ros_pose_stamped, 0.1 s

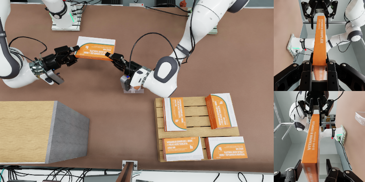R 439 -255 333, -48 88 2, -3 1 -100, 53. L 466 -109 333, -52 -85 -1, -1 -1 100, 25. Camera 876 35 1040, -32 0 -95, -2 100 0
right_pose: {position: {x: 0.4389, y: -0.2553, z: 0.3329}, orientation: {x: -0.680, y: -0.164, z: 0.183, w: 0.691}}
right_gripper: {position: 0.0528}
left_pose: {position: {x: 0.4655, y: -0.1090, z: 0.3333}, orientation: {x: 0.686, y: -0.191, z: -0.190, w: 0.676}}
left_gripper: {position: 0.0253}

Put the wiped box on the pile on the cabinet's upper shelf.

right_pose: {position: {x: 0.4321, y: -0.2481, z: 0.3356}, orientation: {x: -0.687, y: -0.157, z: 0.165, w: 0.689}}
right_gripper: {position: 0.0520}
left_gripper: {position: 0.0000}
